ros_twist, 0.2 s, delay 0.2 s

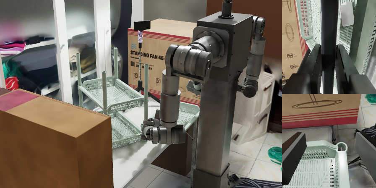R 295 -479 166, 18 -73 -66, -98 -6 -20, 45. L 355 -103 103, 14 -88 -45, -2 45 -89, 10. Camera -547 1565 1097, 50 -77 -39, -84 -54 0

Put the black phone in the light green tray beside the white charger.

right_twist: {linear: {x: 0.000, y: 0.000, z: 0.000}, angular: {x: 0.00, y: 0.00, z: 0.00}}
right_gripper: {position: 0.045}
left_twist: {linear: {x: 0.008, y: -0.003, z: -0.018}, angular: {x: 0.00, y: 0.00, z: 0.00}}
left_gripper: {position: 0.000}
